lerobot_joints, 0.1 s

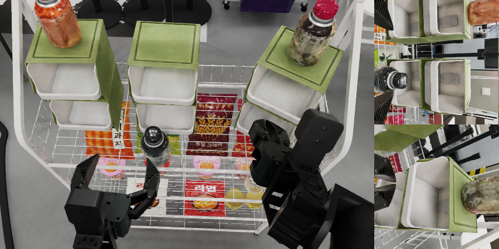R joints -7 -20 19 -123 -70 42 -64, 539 -138 188, 83 -1 -56, -16 -96 -23, 5. L joints 16 24 -22 -132 26 31 35, 481 143 164, 95 -4 -30, -4 -100 0, 94. Camera 234 7 775, 45 2 -89, 4 -100 0
{"right_j1.pos": -7.3, "right_j2.pos": -20.2, "right_j3.pos": 19.1, "right_j4.pos": -122.7, "right_j5.pos": -69.8, "right_j6.pos": 42.3, "right_j7.pos": -64.2, "right_grip.pos": 5, "left_j1.pos": 16.2, "left_j2.pos": 24.4, "left_j3.pos": -21.8, "left_j4.pos": -131.7, "left_j5.pos": 26.0, "left_j6.pos": 30.9, "left_j7.pos": 34.8, "left_grip.pos": 100}

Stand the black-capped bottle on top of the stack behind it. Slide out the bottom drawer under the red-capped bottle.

{"right_j1.pos": -6.3, "right_j2.pos": -20.1, "right_j3.pos": 18.8, "right_j4.pos": -119.6, "right_j5.pos": -70.0, "right_j6.pos": 41.1, "right_j7.pos": -61.4, "right_grip.pos": 4, "left_j1.pos": 16.9, "left_j2.pos": 23.0, "left_j3.pos": -25.7, "left_j4.pos": -126.2, "left_j5.pos": 22.3, "left_j6.pos": 25.5, "left_j7.pos": 34.3, "left_grip.pos": 100}
